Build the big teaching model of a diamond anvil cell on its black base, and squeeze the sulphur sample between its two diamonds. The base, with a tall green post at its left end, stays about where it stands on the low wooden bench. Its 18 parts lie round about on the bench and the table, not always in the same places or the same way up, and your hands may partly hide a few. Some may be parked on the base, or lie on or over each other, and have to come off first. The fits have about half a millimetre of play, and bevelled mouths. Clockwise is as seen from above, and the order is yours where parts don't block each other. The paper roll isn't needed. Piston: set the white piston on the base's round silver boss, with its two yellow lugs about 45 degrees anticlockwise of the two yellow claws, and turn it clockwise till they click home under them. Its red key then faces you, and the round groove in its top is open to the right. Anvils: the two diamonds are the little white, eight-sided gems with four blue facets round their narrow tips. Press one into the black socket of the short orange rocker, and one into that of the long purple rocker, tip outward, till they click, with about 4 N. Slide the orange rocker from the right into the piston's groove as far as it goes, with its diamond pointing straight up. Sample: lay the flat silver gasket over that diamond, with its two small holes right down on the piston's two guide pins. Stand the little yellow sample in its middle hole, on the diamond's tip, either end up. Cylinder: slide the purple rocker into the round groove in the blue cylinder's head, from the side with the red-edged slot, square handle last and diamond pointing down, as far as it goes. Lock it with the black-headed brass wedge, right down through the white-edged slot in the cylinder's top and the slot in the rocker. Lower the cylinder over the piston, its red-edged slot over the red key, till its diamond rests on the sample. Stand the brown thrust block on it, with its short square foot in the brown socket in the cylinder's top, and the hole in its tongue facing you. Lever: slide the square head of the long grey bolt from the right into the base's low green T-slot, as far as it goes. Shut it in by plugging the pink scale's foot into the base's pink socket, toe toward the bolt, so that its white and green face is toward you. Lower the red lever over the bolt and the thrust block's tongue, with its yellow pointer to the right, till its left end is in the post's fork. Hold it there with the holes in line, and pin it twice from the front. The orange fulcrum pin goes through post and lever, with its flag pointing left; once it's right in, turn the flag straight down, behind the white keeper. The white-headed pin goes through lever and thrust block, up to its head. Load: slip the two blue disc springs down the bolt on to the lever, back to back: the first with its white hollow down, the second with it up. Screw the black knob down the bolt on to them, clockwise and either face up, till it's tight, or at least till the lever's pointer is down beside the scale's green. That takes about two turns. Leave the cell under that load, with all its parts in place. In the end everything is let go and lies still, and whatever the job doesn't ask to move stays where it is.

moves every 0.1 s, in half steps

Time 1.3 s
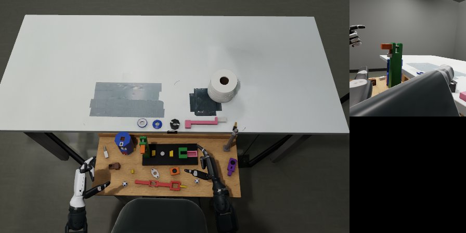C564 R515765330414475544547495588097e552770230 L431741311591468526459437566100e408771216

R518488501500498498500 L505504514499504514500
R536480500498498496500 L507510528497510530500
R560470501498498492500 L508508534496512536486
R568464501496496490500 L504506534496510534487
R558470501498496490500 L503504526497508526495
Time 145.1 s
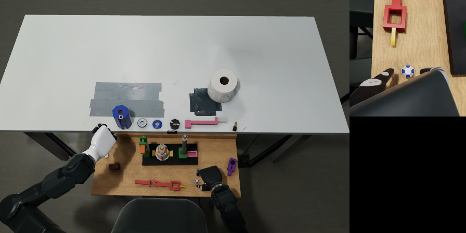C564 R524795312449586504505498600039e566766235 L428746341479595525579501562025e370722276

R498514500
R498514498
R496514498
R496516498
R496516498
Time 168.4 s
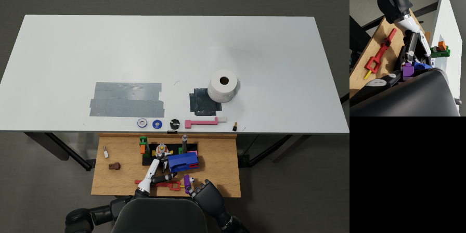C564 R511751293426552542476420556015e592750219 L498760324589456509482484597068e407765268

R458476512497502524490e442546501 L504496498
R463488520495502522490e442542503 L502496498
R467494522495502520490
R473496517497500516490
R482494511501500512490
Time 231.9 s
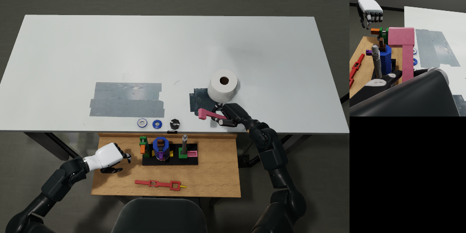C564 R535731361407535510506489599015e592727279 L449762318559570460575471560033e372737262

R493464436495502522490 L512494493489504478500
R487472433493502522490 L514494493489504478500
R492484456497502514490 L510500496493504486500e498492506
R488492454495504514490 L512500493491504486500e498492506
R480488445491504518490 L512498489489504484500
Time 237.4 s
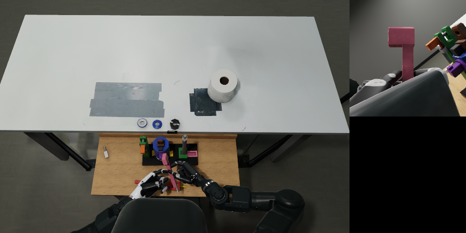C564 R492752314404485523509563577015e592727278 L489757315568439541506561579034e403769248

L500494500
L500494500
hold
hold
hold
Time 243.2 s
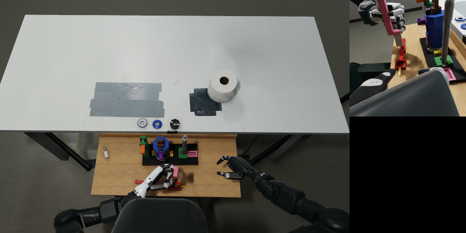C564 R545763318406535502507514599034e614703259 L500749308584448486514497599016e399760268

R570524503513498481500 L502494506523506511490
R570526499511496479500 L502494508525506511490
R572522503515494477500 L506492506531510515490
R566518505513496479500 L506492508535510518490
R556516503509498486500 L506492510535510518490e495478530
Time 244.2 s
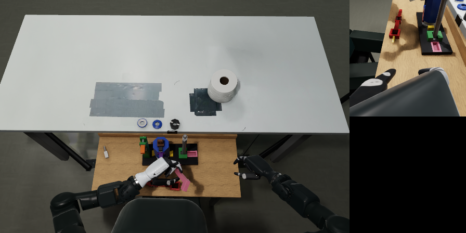C564 R562769319414551503503499600034e616704254 L504748306588492454538454580016e397750282

L506490510533508523490
L508488510535508522490
L509488512535508522490
L508488510533508523490
L509488512533508523490
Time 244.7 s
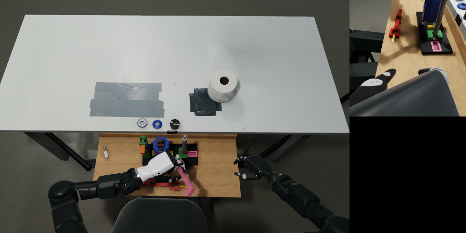C564 R562770319414551503503499600034e616704254 L507748306583523449554443562016e397742290

L509488512533508523490
L509488512533506523490
Re502508490 L511486512533506523490e511472528
Re502510490 L512486509533506523490e515476525
R500502496 L512486509533504521490
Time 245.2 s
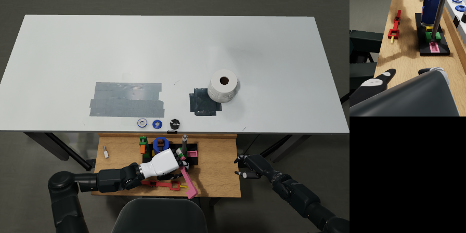C564 R562769319414551504503498600034e616704253 L508750308572554456570442542016e399734297

R500504494 L514486509533504521490
L514488507533504523490
L514490507533504523490e523488519
L514488507533504521490e525498513
L514488507531502519490
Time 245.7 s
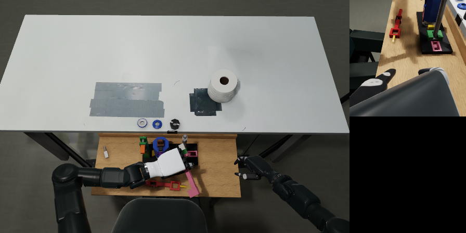C564 R562769318414551503503499600034e616705252 L510751310557578473582448524016e404729302

L512492505531502521490
L512490507533502521490e529502513
L514492507533502519490e530508509
L514492503531502517490
Re500510492 L514496499531502519490
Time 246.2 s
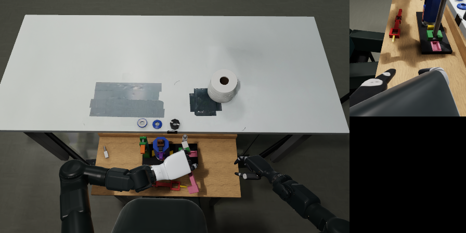C564 R562769318414551503503499600034e616705252 L511752313542591496590459511016e409728305

Re500512492 L514496503533500519490e537504510
R500504498 L514496505533500519490e536516504
R500506496 L514498501533500519490
R500500500 L514500501533500517490
L514502501533502517490e534522498
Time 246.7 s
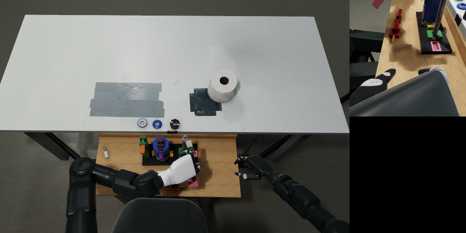C564 R563769318414551503504499600034e616706251 L512753317524593529597474502016e418729307

L512502501533500519490e534534490
L512506503531498517490
L512508499533498515490
L510508502535498514490e529532487
L510512502535498516490e527538483
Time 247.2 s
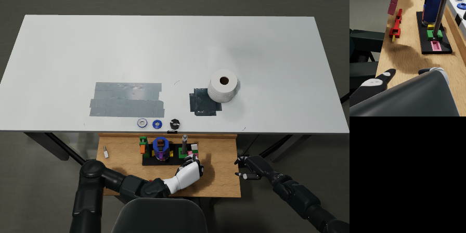C564 R563769318414551503503499600034e616706251 L514753321511581558599488498016e425735306

L510516502533496515490
L508514504533498515490
Re500510492 L508514504535498514490
Re500510492 L506514506535496512490e515528483
R500504498 L508516506535496512490e513534479
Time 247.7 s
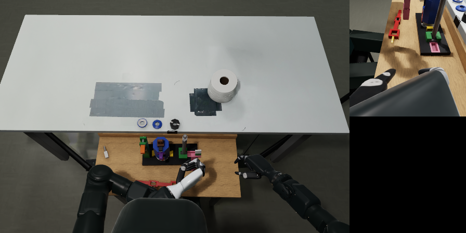C564 R562769319414551503503499600034e616707250 L514753325501558582600498500016e429740303

R500506496 L515528527518498509490
L524538549504502506490
L523534569
L514516551
L514520547
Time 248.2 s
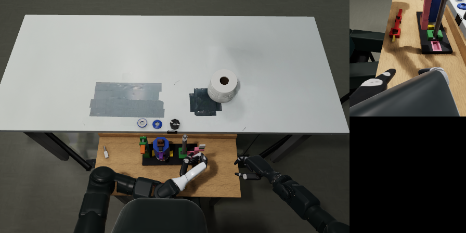C564 R562769318414551503503499600034e616707250 L518761335499553585600503500016e431742302

L520532551
L517540561e517520487
L510530548e513522483
L505532532
L503534524
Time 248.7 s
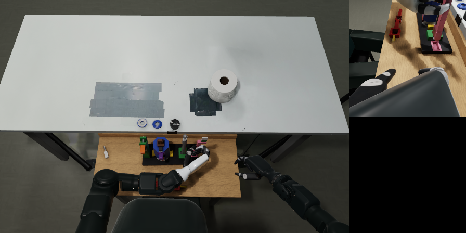C564 R562769318414551503503499600034e616707250 L521768345499553585600503499016e434745300

Re500510492 L503534520
Re500510492 L501528518e507526480
L503522512e507528478
R500504496 L498522506
L496522502
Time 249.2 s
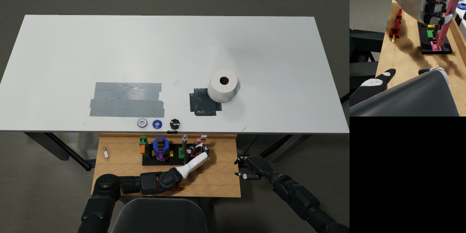C564 R562769318414551503503499600034e616708249 L521773349499553585600502500016e435749297

L498518500
L498516500e503522480
L500516498e503524478
L498518498
L500512498
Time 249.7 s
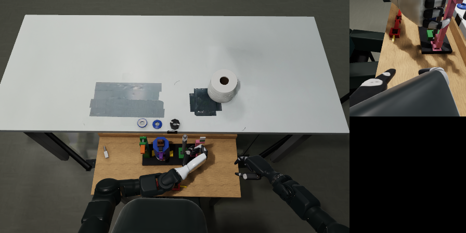C564 R563769318414551503504499600034e616708249 L520777348499553585600502500016e434753294

hold
hold
hold
hold
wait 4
L496506502
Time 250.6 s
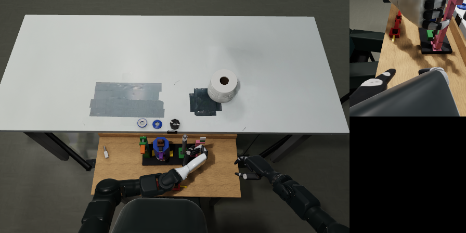C564 R563769318414551503503499600034e616708249 L521777348499554584600502500016e435753293

L492510502500502500490
L488512503500504502490
L488512501
L484512505498502502490e487512487
L490508502e491512486
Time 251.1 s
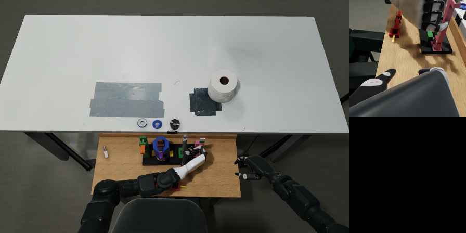C564 R563769318414551503503499600034e616708249 L520779349501553584600504496016e433754293

L490508502
L494504502
L496502502
L496500502
hold
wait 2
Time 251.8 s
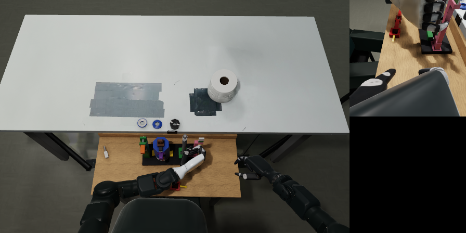C564 R563769318414551503503499600034e616708249 L519779349501554584600504496016e433755292

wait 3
L502504496
L504508494
L504514494
L504516496
L504516496
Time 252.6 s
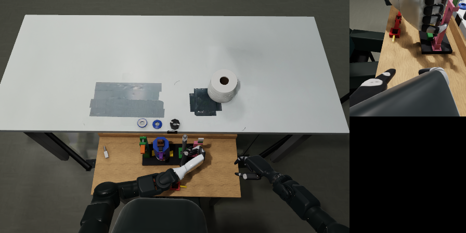C564 R563769318414551503503499600034e616708249 L518781349501554584600504497016e433755291

L502518498e507516484
L502516498e507514484
L500518496
L502512496
L502510496
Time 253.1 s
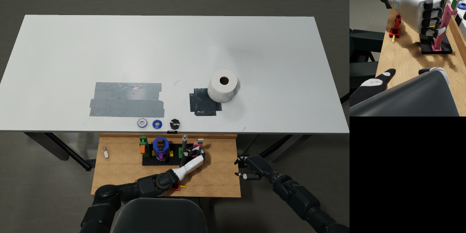C564 R563769318414551503503499600034e616708249 L518783349501553585600503497016e434757289

L500500500
hold
hold
L502502498
L502502498
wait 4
L500498502502500498490
L502492504
L502492502502500498521
L500492502502500500521
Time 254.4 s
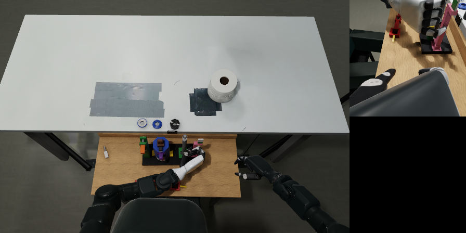C564 R563769318414551503503499600035e616708249 L519783349501554584600503497016e434757289

L500494502502500500516
L500494502502500498505
L500496502
L500496502
hold
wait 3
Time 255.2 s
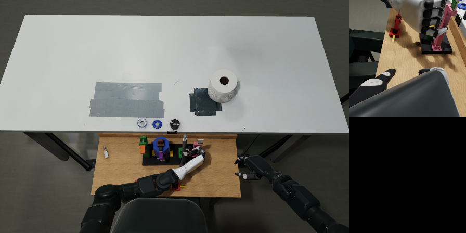C564 R563769318414551503503499600035e616708249 L519783349501554584600503497027e433757288

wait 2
L499500476
L498502450
L491496436497504486500
L479492437493504474500
L460480452493502468515
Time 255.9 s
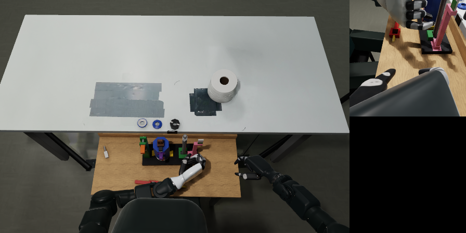C564 R563769318414551503503499600035e616708249 L518779338510553584599490495030e429761283

L450474462494504464515
L443468475494504464509
L439472483494502464500e453530432
L439466487494502464500e461532426
L435472489490500462500
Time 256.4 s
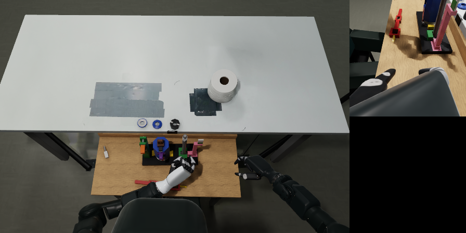C564 R563769318414551503503499600035e616708249 L508769332531550581591459491038e418767271

L435472489492502464500
L434470491494502464500
L432474491492500462500e498530412
L432476493492500462500e502526420
L434484491492500462500
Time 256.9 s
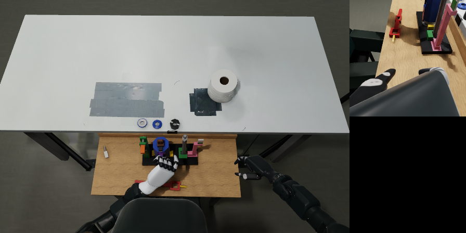C564 R563769318414551503503499600035e616708249 L495760330549540578572432490038e415772255

L437488487492502464500
L433492487494502464500
L429494489494502464500e505510444
L428502491494502464500e510510446
L428512491492502464500
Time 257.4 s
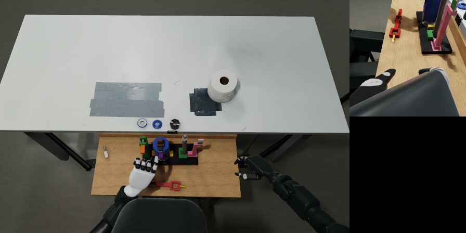C564 R563769318414551503503499600035e616708249 L480755327562523575545411490038e415775243

L433518489492502466500
L437522489492504466500
L442526491494504466500e530510463
L446526494495504472500e539510466
L458520498493500476500
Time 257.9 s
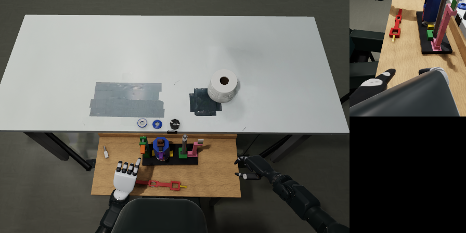C564 R563769318414551503503499600035e616708249 L466757325569508572519402492038e419776237

L470516509495500478500
L481512517497502476500
L487512521497504478500e533506515
L495504514497504486500e530504509
L501500512500500492500
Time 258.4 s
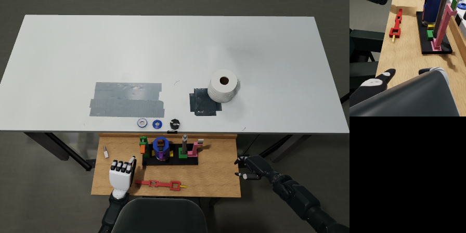C564 R563769318414551503503499600035e616708249 L462759328571499571504400495038e424777238

L508498510
L515498511
L515498511
L515498513500502498500
L510498510
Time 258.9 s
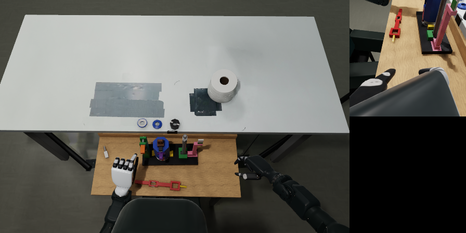C564 R563769318414551503503499600035e616708249 L464758331571498571502400495038e426777240

L506498506e516502503
L504500502e514502499
hold
hold
hold
